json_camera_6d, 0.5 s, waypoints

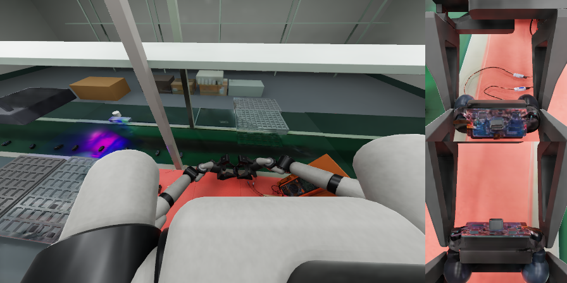R 146 177 680, -71 48 51, 0 -73 69, 64. L 120 167 670, 95 23 22, -1 73 -69, 56. Base. Camera 694, 0 -69 -72
{"right": {"position": [0.146, 0.177, 0.680], "rotation": [-0.700, -0.492, -0.518, 0.001, -0.725, 0.689], "gripper": 0.064}, "left": {"position": [0.120, 0.167, 0.670], "rotation": [0.322, -0.648, -0.691, -0.014, 0.726, -0.687], "gripper": 0.056}, "base": [0.000, 0.000, 0.000]}

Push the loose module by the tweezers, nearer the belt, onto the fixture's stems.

{"right": {"position": [0.145, 0.175, 0.679], "rotation": [-0.695, -0.491, -0.524, -0.006, -0.726, 0.688], "gripper": 0.023}, "left": {"position": [0.115, 0.168, 0.667], "rotation": [0.322, -0.648, -0.690, -0.015, 0.726, -0.688], "gripper": 0.072}, "base": [0.000, 0.000, 0.001]}
